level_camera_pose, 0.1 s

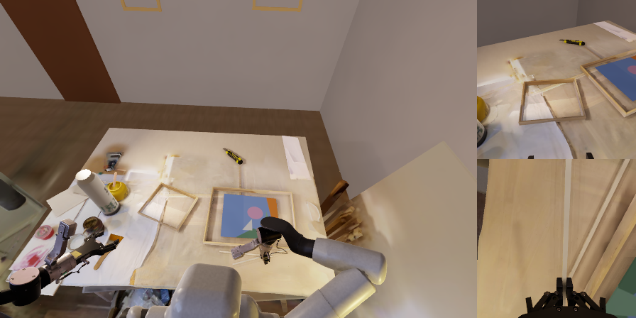R 132 1042 331, 0 100 -1, -25 1 97, 4. L -480 828 323, 34 57 75, 91 1 -41, 71. Camera 1093, 2 75 66, 100 -2 0
R533761333500600499475501597004 L380707331534557575591501459071

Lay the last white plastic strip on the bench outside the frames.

R534762330499600500474500597000
